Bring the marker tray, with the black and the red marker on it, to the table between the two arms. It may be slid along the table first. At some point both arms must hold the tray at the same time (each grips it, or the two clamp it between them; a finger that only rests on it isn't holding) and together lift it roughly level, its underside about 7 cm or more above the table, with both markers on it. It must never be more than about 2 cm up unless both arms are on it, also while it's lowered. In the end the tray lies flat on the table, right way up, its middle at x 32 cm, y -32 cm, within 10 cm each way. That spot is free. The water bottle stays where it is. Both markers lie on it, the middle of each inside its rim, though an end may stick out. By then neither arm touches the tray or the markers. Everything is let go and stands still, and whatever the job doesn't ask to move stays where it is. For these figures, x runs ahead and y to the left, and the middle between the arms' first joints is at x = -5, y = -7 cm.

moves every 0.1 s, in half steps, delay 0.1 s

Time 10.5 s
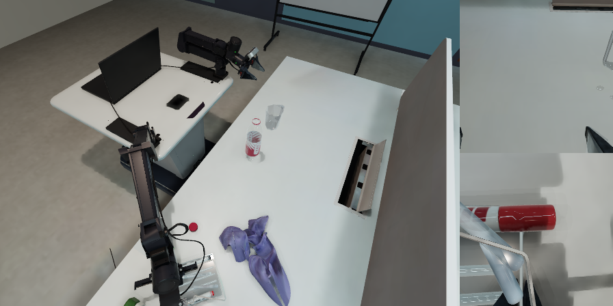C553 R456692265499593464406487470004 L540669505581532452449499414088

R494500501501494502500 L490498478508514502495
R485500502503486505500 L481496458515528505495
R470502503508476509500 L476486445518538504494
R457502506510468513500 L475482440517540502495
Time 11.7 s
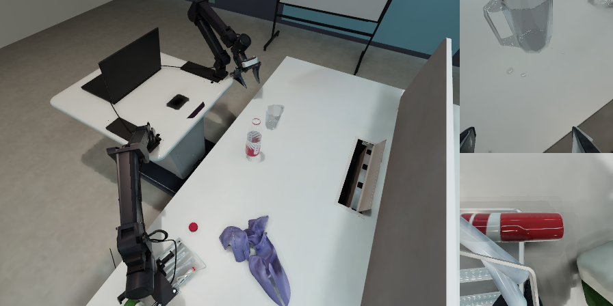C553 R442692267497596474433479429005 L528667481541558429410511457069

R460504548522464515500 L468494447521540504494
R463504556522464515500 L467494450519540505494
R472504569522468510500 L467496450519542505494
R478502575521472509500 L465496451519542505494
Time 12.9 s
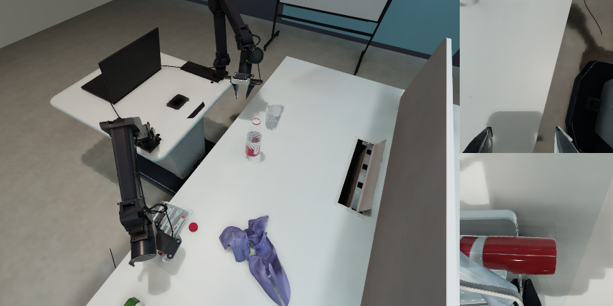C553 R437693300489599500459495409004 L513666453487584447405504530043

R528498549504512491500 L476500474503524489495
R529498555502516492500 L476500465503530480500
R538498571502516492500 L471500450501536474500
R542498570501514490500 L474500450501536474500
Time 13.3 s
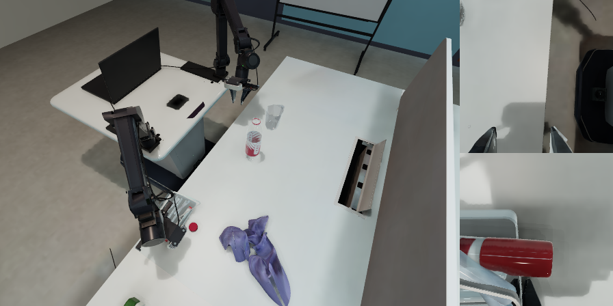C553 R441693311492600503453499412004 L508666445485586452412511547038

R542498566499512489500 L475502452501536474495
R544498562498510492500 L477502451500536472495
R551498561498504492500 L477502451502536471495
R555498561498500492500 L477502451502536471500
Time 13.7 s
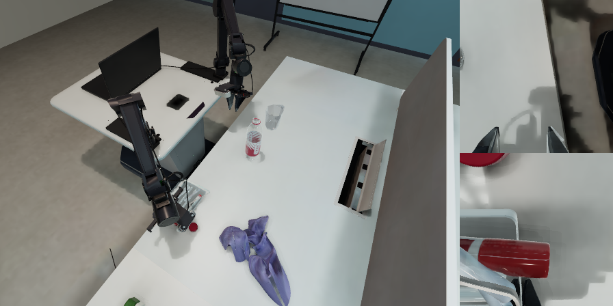C553 R448693324494600503448500414003 L503666435489589455428524565034

R537496537499500494500 L487502473502524483500
R539496533499496494500 L489504476500522484500
R549496537499492494500 L488502467501524481500
R550496539499492494500 L487502466501522481500
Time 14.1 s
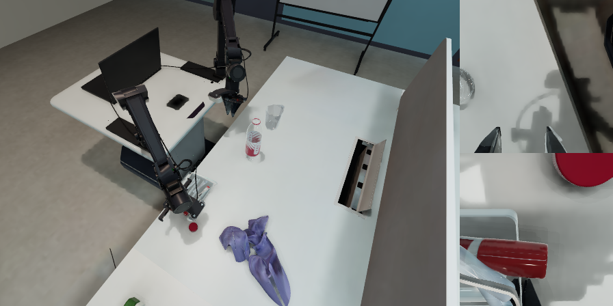C553 R455693333496600503451500413003 L501667428493590457444532576032

R553496537499492494500 L487502468502522483495
R558496538497490495500 L489502469502524483495
R565496541497486495500 L488502467502524483500
R564496540500484496500 L488502467501524481500
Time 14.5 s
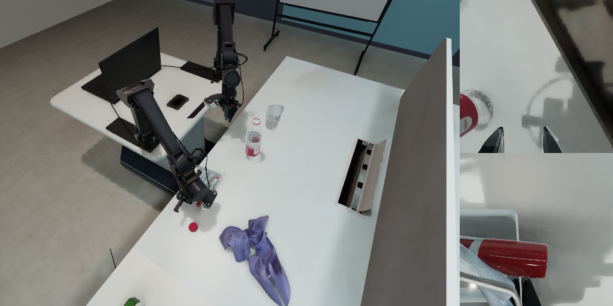C553 R466693341498600502459501409003 L499668420496590457459538583028

R565496537500484496500 L487502466503526480500
R566496536500486496507 L487502466503526480500
R567498538501486497500 L490502466503526480500
R567498538501484497500 L490502466503526480500
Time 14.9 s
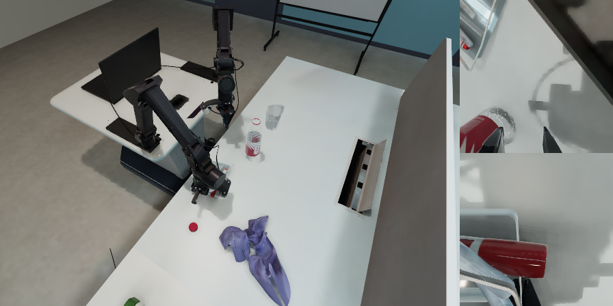C553 R478693348499600501470501405003 L496668412500591458476541588028

R564498535501484497500 L492502465501524481500
R538496522499492498500 L495502482502516487500
R514498508 L494502478502518487495
L494500469502520483495
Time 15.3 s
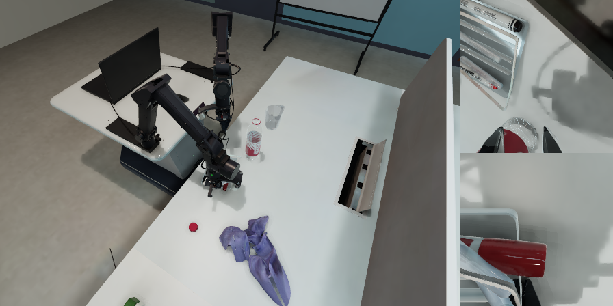C553 R488693354500600501479501402003 L495669406503590457492543590027

R501498497 L492502465502522483495
L493502483503516489500
R501498497 L498500488501512490500
L499498487501512490500
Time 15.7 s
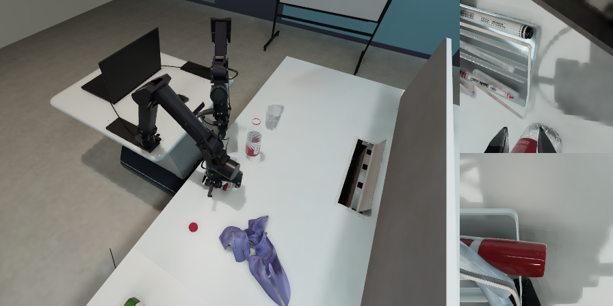C553 R488693354500600501478501402003 L494670400506590457505543590022

L496498484501512490500
L496500489502512492500
L496500489502510492500
L496500489502510492500
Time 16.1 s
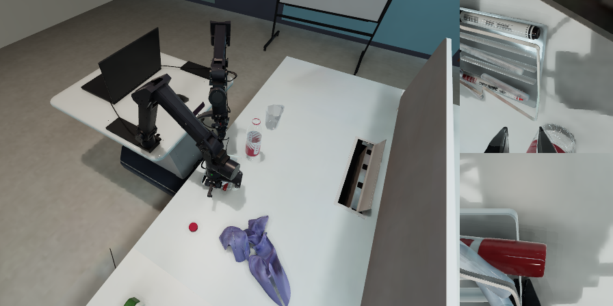C553 R488693354500600501478501402003 L494670397508590456513542590021

L496500489502510492500
L497498495502508495500
hold
L499496503
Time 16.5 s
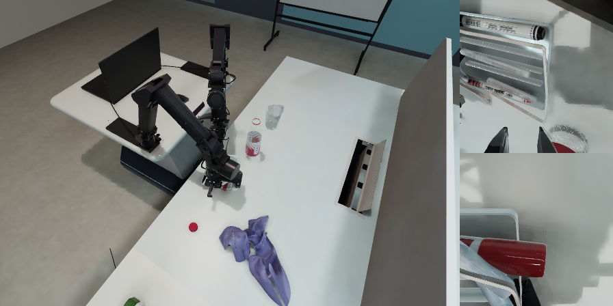C553 R487693354500600501478501403003 L493670394509589456519542589021

L499498503
L499496503
hold
hold
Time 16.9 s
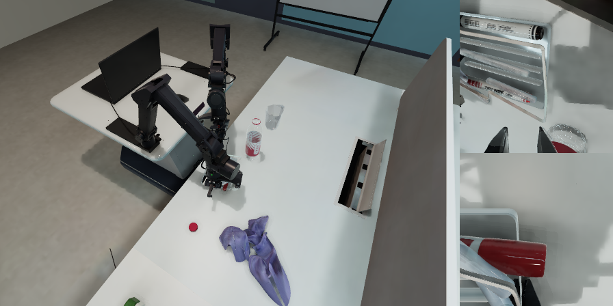C553 R488693354500600501478501403003 L493670395509590457520541589021

hold
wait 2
L497528495
L493558488502500499500
L492564486
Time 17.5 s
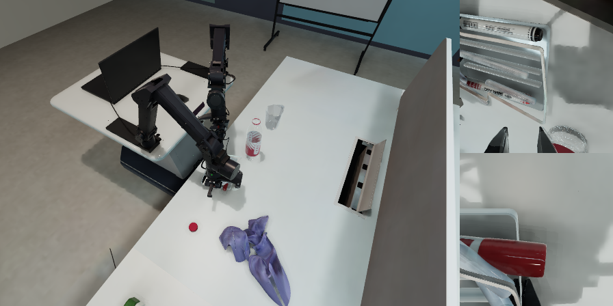C553 R488693354500600501478501403003 L493672394509590457520541589021

L493564488
L495552487
L495550487500498500500
L495534491
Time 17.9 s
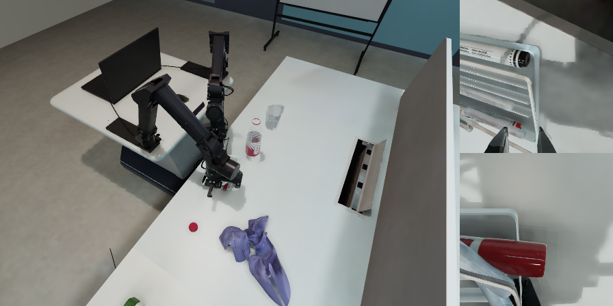C553 R488693354500600501478501403003 L492683392509590458521540589021

L497528495
L501522493
L502526492
L502522496
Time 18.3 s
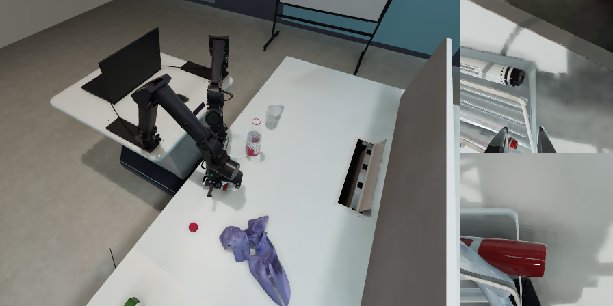C553 R488693354500600501478501403003 L491688391510590458521539589021

L503518498
L503518498
L503522498
L503524498
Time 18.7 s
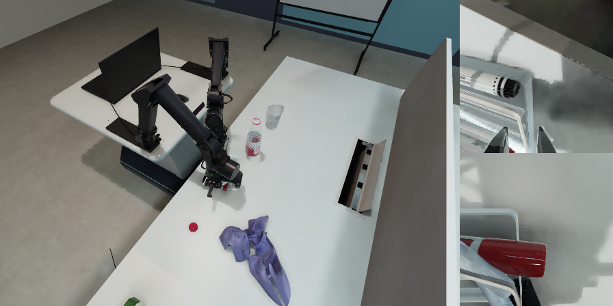C553 R488693354500600501478501403003 L491691391510590458521539589021

L503518498
L503512498
L504508500
L504506500501498502495
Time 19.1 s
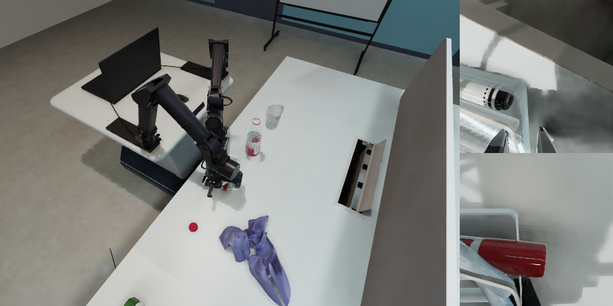C553 R488693354500600501478501403003 L491693390510590458521539589021

L503506501501500502495
L503506501
L501504502
hold
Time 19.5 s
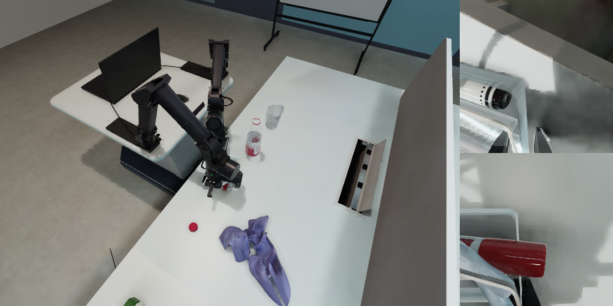C553 R488693354500600501478501403003 L491693390510590458521539590017

hold
L499504503500500500495
L500504504500500500495
L500502504502500499495
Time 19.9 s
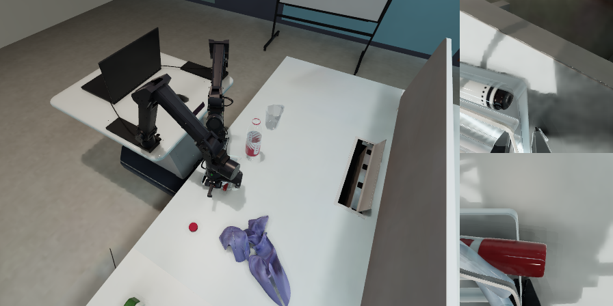C553 R488693354500600501478501403003 L491693390509590458521540589014

L500502504503500501495
L500500504502500499495
L499500503500500500495
L499502503502500499495
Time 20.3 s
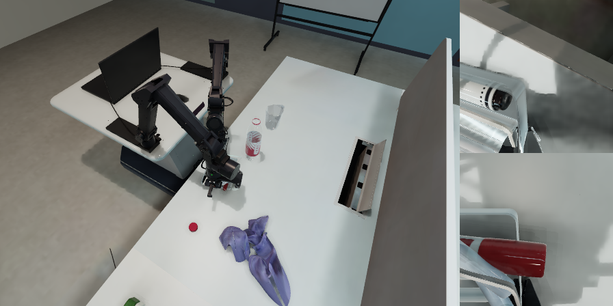C553 R488693354500600501478501403003 L491693390509590458521540589006

L500502504
L500502504
hold
L499500503502500499508
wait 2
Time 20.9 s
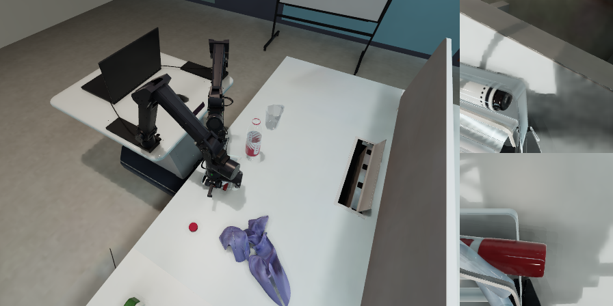C553 R488693354500600501478501402003 L491693390509590458521540589005

hold
R501488497 L501488502
R499476498 L501476502
R500452496 L500452500
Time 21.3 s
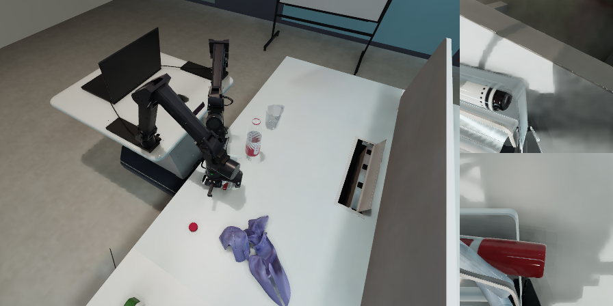C553 R488692355500600502478502402003 L491693391509591459521539590005

R500436496497500499506 L502430499
R497426495 L501412502
R495424496 L499406503498500501506
R495432496 L499412503
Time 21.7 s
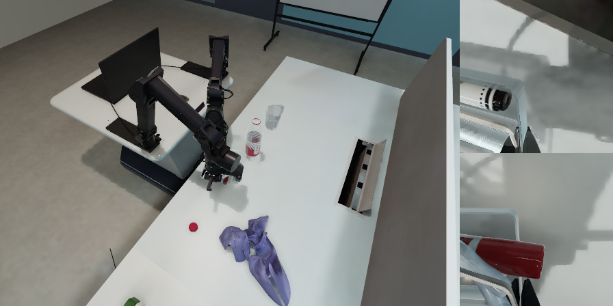C553 R488680355501600502478502402002 L491682391510591459521538590005

R495438496 L499420503
R494466494 L498450501
R493490492 L497476499
R495504491 L498490497
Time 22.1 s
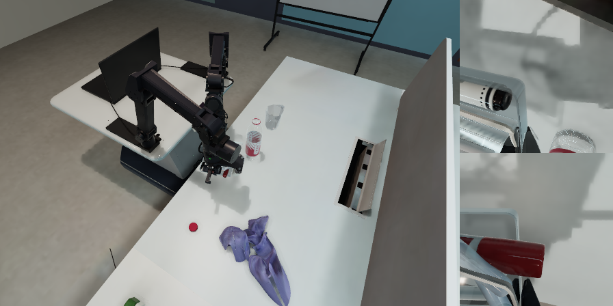C553 R488669355501600503478503402002 L492671391510591460521538590004

R497504490 L498490497
R497504490 L498490497
R497504490 L498490497
R497504490 L498492497
R497502490 L500492496
R499502489 L500492496
R500502491 L501494497
